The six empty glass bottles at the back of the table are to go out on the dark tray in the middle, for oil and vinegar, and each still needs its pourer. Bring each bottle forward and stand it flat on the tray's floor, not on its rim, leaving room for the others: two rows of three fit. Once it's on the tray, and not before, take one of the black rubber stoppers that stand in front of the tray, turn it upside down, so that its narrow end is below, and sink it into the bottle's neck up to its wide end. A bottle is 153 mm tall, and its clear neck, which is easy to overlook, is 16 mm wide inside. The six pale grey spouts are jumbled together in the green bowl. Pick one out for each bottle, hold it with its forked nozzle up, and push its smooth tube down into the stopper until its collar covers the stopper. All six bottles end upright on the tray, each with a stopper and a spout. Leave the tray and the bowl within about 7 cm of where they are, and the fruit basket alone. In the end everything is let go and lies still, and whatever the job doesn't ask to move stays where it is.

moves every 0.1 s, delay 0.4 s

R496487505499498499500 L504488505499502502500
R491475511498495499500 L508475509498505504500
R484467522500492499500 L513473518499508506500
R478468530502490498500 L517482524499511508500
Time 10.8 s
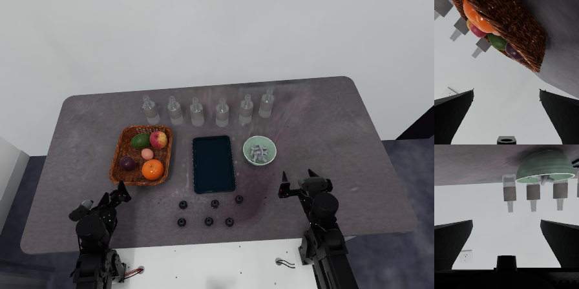C559 R565699338488527595401495488088 L411699324492526596427565477088

R476476532500490498500 L520490525498512509500
R476476534501491498467 L522488527500513509467
R475478535501491498467 L523489529500513509467
R475481535501491498479 L524490530499513509480
R474482535501491498495 L524491530500512510500
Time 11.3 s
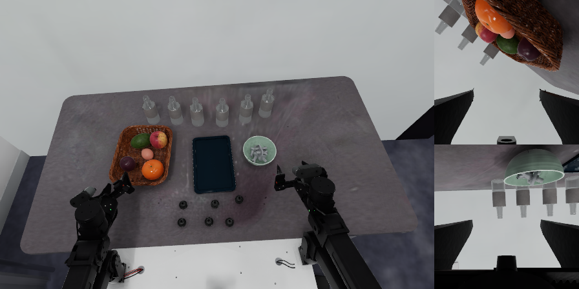C559 R558696345479537591402496479088 L416694331500532595421558480088

R474483535500491498500 L525492530500512510500
R474483535500492498500 L525494530499512510500
R474484534500492498500 L525493531499513510500
R475486533499492498500 L525494531499513510500
R475487533498492498500 L526495531499512510500
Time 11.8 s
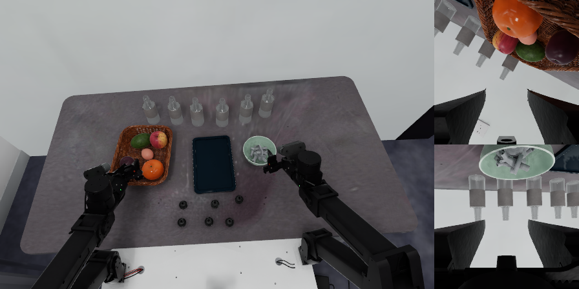C559 R547693359468543585406498466055 L426691344513538592412547494056

R482490522499495498500 L517498519500508507500
R482491521499495498500 L517499519499508507500
R480490527499495498500 L521498525499510508500
R476489532498494498500 L526497530499512509500
R482491522499495498500 L519500520499509507500
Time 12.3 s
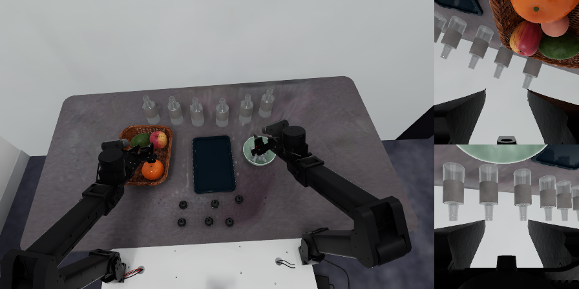C559 R536690372461548578410499455055 L436688359524543587406534509056

R482492522499495498500 L519500520499509507500
R479492527498494498500 L522500525498510508500
R475491531498493498500 L526499529498511509500
R481493521498495499500 L519501519499509507500
R481494521498495499500 L518502519499509507500
